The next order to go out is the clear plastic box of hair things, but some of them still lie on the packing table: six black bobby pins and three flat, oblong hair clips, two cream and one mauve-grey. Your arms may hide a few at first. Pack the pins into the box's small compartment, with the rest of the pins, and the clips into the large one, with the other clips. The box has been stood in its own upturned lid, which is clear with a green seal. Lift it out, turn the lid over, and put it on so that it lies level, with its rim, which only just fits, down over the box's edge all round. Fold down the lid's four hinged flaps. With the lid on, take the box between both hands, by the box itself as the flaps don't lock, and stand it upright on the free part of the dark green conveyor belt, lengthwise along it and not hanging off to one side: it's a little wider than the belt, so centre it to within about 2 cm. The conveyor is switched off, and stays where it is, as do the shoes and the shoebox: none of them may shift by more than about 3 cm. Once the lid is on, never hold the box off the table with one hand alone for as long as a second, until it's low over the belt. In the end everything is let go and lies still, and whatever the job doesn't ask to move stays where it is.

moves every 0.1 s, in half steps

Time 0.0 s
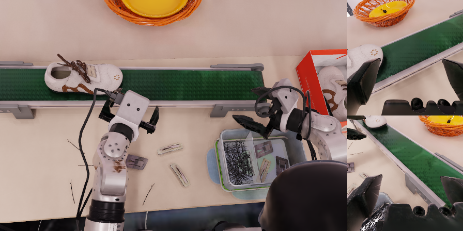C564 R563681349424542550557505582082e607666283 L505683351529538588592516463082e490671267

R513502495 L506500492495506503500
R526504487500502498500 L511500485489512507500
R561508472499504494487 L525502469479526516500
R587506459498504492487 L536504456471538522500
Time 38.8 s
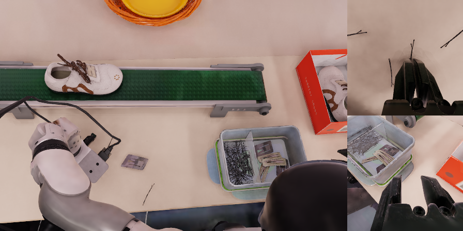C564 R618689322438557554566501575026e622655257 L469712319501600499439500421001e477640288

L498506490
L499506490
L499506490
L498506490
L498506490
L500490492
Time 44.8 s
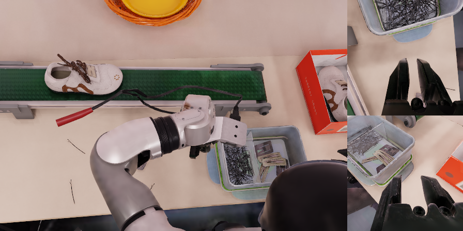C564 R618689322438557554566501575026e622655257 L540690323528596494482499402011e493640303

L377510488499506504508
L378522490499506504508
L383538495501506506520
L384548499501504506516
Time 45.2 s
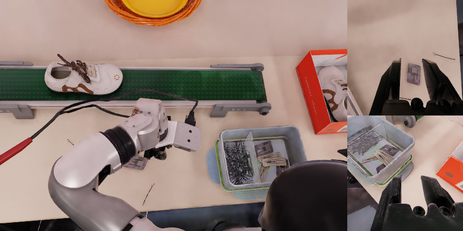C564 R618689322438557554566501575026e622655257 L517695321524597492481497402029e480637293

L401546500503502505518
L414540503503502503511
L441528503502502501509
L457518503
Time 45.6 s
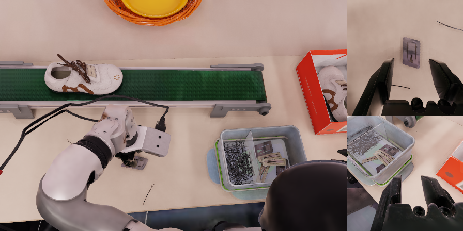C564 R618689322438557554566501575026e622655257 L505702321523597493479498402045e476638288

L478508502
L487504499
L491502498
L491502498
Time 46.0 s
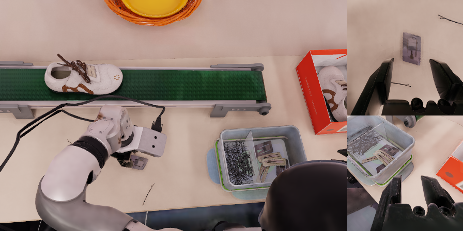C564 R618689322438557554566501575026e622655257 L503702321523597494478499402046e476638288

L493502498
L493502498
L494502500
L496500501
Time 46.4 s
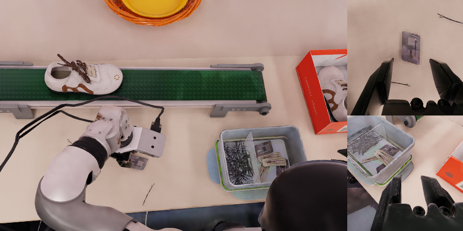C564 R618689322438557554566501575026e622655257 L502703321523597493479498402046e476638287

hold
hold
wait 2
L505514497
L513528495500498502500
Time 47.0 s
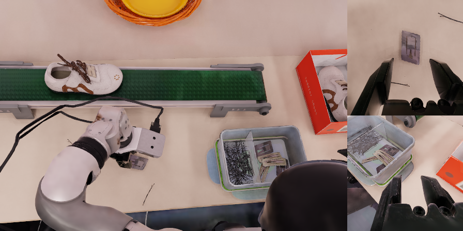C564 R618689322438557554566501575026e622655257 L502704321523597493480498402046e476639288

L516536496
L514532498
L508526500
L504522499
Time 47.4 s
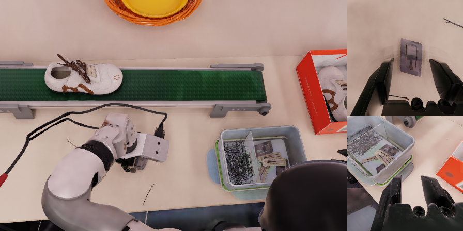C564 R618689322438557554566501575026e622655257 L505709320522597494480498402046e478642289

L502516500
L502512500
L501510498
L501510496
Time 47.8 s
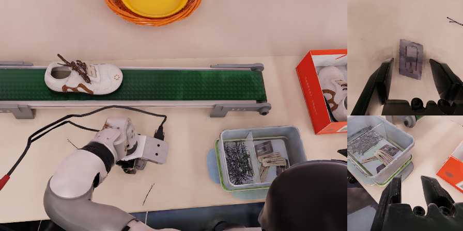C564 R618689322438557554566501575026e622655257 L504711320521597494481498402046e478643289

L501508498500502500460
L501508498500502500460
L502506491496502501468
L502506491496502501471
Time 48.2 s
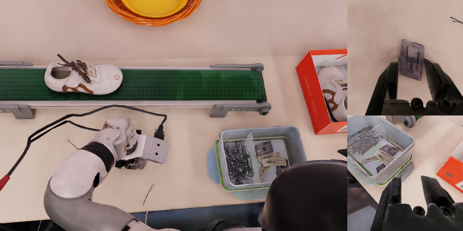C564 R618689322438557554566501575026e622655257 L505711321522597496480500402030e478643289

L502506491496502501471
L502506491496500501471
L502506491
L502506491
L502506491
L502506491
L504492491
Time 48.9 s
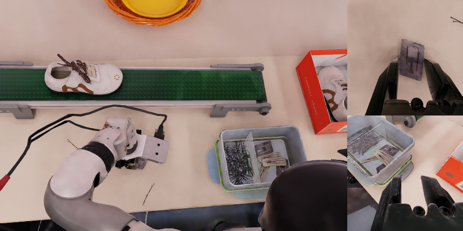C564 R618689322438557554566501575026e622655257 L505711321521598495481499402030e478643289

L504478491
L534458495498496492490
L564442508502488485490
L602436511500480475490
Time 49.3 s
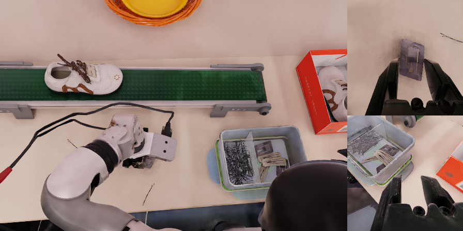C564 R618689322438557554566501575026e622655257 L511705320526597495484499401030e478641289

L619436513499474473490
L625438513501474471490
L621440513501474473490
L600448512500476477490
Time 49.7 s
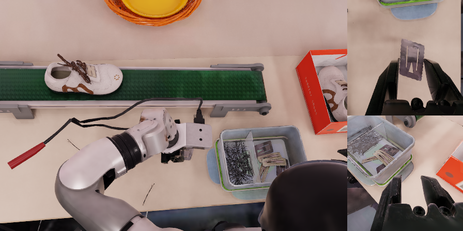C564 R618689322438557554566501575026e622655257 L532695322541591500499500400030e482642294

L583454510501480481490
L556466508501486487490
L539472507502490491490
L520482507503494495490e509510504
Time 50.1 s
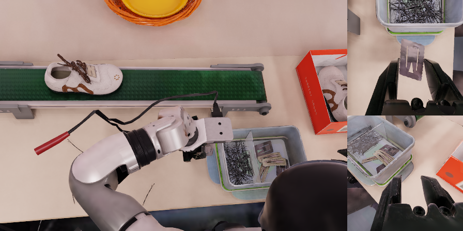C564 R618689322438557554566501575026e622655257 L542691323547588503508499400030e486644297

L512486505e504508501
L505490505
L503490505
L503492505
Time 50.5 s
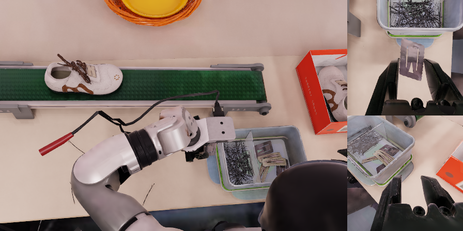C564 R618689322438557554566501575026e622655257 L543690323548588503509499400030e487645297

L503494505
L503494503
L503496503
L502496501
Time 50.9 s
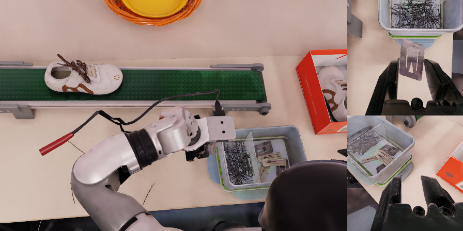C564 R618689322438557554566501575026e622655257 L543689323548587504508500400030e487646297

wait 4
L516498500
L532496502501498498490
L566490506500492494490
L589488510498486492490
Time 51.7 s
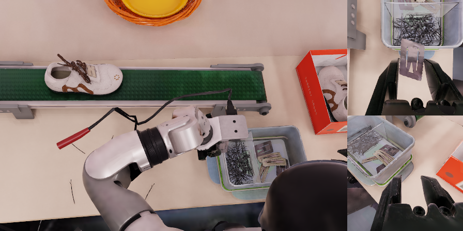C564 R618689322438557554566501575026e622655257 L552688324551586506509502400030e494647300

L615488512498484492490
L617494515498480492490
L620500517499480494490
L617504520499480494490
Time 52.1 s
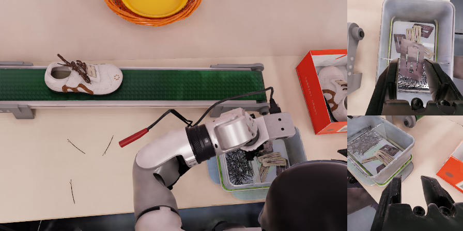C564 R618689322438557554566501575026e622655257 L577685325557582509516500401030e513652304

L592526522501480496490
L569548521500480494490
L535570516502484493490
L515580509503488495490
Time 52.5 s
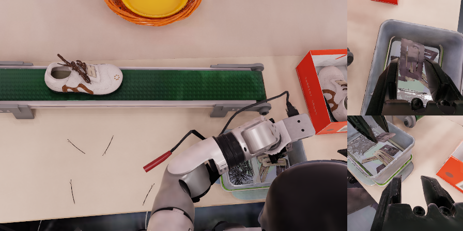C564 R618689322438557554566501575026e622655257 L588694328559579515527497404030e525655301

L501564506503494497490
L504542501
L503520497504502499514
L504510493502502500513
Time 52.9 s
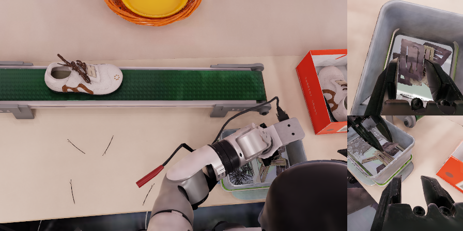C564 R618689322438557554566501575026e622655257 L588701329560578517530498405036e525658299

L504504493502502501510
L505502495
L504502493
L504504491
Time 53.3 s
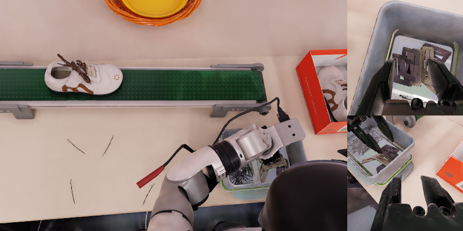C564 R618689322438557554566501575026e622655257 L589701329560578518530499405041e525658298

L490490494500500500500
L476476496498496500500
L445442495495490497500
L424416493493486496500
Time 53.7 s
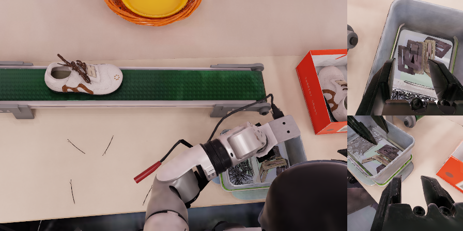C564 R618689322438557554566501575026e622655257 L581695330558579521535500406041e519659299

L397410491493482496500
L384418488491478496500
L363448490492474500500
L355472490492474502500
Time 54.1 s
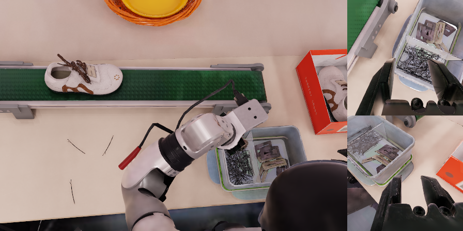C564 R618689322438557554566501575026e622655257 L558684330553580528550497414041e503658298

L357488483490478502500
L364490485492478500500
L364502491492472502500
L363512496492470502500
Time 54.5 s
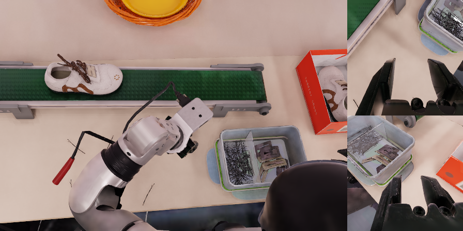C564 R618689322438557554566501575026e622655257 L530685328544584531565495424041e484654289

L368530501491464504490e424452431
L366544507492460510490e443458438
L371558504490458509487
L370562502490458511492
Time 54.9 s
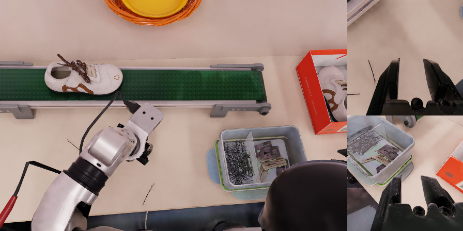C564 R618689322438557554566501575026e622655257 L507694328531589533581494441028e474648278

L376552509493460512491
L389544510495466512494
L417532505496474509495
L436522502496482509500
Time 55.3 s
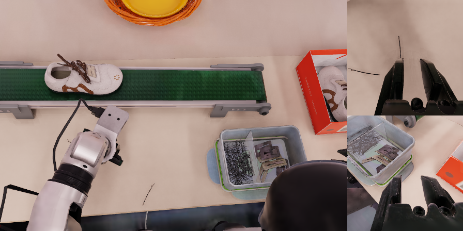C564 R618689322438557554566501575026e622655257 L492702329520592534590497456020e473647275

L463508501499490504500
L477502500499494502500
L486498502
L485498500
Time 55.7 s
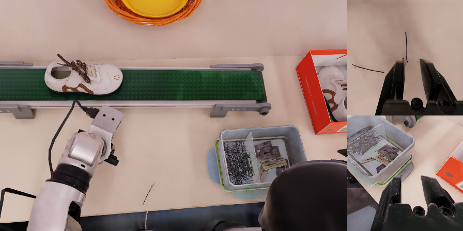C564 R618689322438557554566501575026e622655257 L489703329518592534591497459019e473647275

L487498499
L488498501
L490498501
L492498502
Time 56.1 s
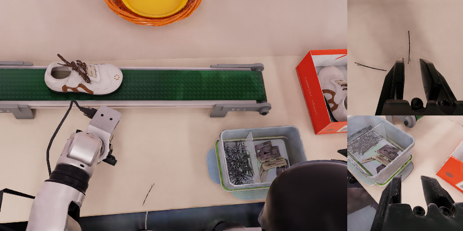C564 R618689322438557554566501575026e622655257 L488703329517593534591498460019e473647275

L496498501
hold
hold
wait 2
L504512507
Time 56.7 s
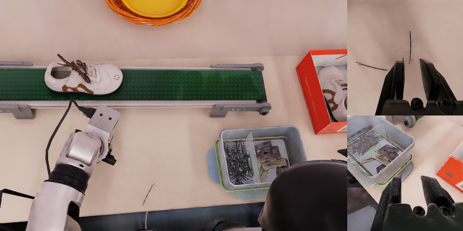C564 R618689322438557554566501575026e622655257 L487703329517592534592498460019e473647275

L508526515
L508532516
L506532515
L505526511
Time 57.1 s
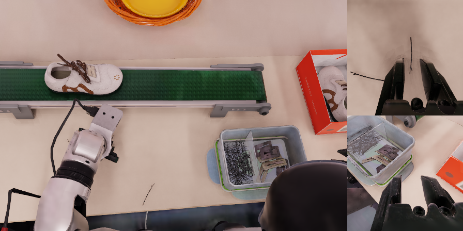C564 R618689322438557554566501575026e622655257 L489708332517592534592498460019e475650278

L504522507
L503516503
L505512503
L506512500
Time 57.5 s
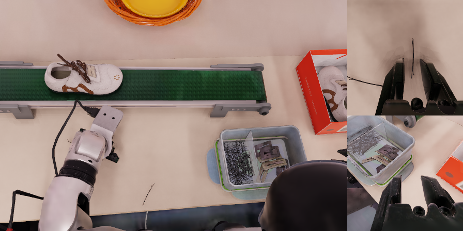C564 R618689322438557554566501575026e622655257 L489711333516593534592498461019e476651279

L506510499
L503508497500502500481
L505508495500502500481
L507508494498502499494
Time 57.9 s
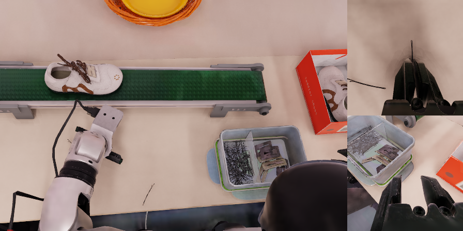C564 R618689322438557554566501575026e622655257 L488711333516592536592499460002e476652278

L507508494
L507508494
L507508494
L506508492
L506508492
L506508492
L506508492
L507492494
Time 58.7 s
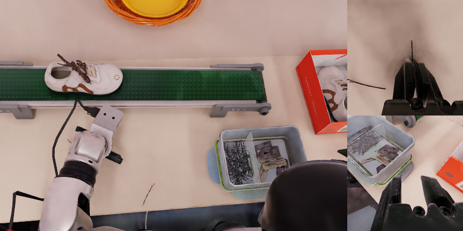C564 R618689322438557554566501575026e622655257 L489711333516592536592499460002e476651279

L509478494
L537462491496518501499
L565450496499532502499
L603450490497552505499
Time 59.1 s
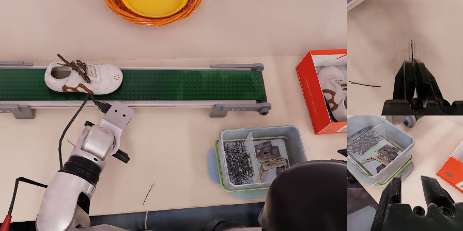C564 R618689322438557554566501575026e622655257 L493705333518593533588500452002e475649279

L623456481495560505499
L632460475493566506499
L631464471492568508499
L623466473492566510499
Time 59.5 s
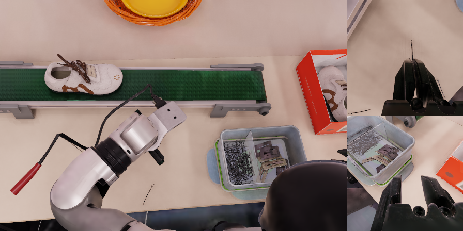C564 R618689322438557554566501575026e622655257 L520695330528594521558501419001e481646290

L615470475492564510499
L593476476494552510499
L576482481494544510499
L550488485496530507499
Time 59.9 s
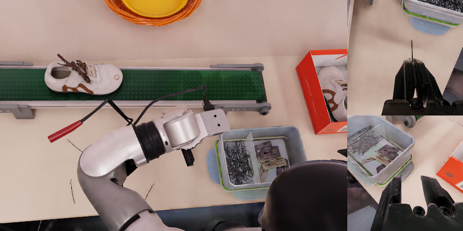C564 R618689322438557554566501575026e622655257 L537690326529595509529501404001e490643300

L533492494497520505499
L516498498499508502499
L509496502
L503496503
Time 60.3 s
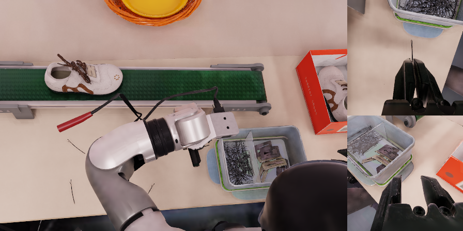C564 R618689322438557554566501575026e622655257 L539690325528596506524499403002e493641303

L503496503
L503496503
L503496503
L503496503
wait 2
